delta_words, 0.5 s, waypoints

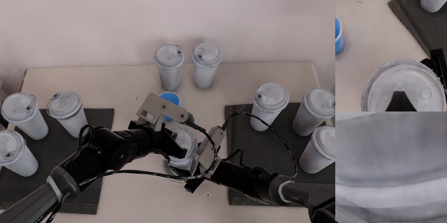R 13 771 318, -77 40 49, 54 1 84, 69. L -10 655 323, 48 76 43, 79 -17 -59, 0. Camera 848, -3 86 52, 100 3 0

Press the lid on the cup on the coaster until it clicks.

R up 3 away 2 cw 1 tipleft 1 close 5 L right 17 up 11 near 6 tipnear 1 cw 2 tipright 2
